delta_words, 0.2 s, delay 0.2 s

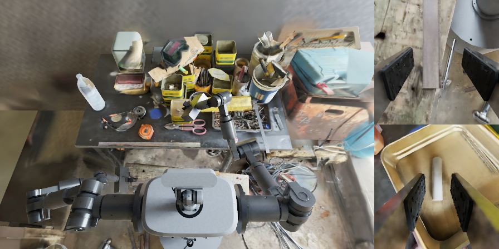R -43 1121 700, -54 78 32, 50 -1 86, 27. L -381 1506 351, 48 88 5, 11 0 -99, 55. Camera 1235, -1 88 47, 100 1 0

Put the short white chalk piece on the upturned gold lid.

R right 36 up 68 near 15 tipnear 3 cw 10 tipright 3 open 11 L right 0 close 2
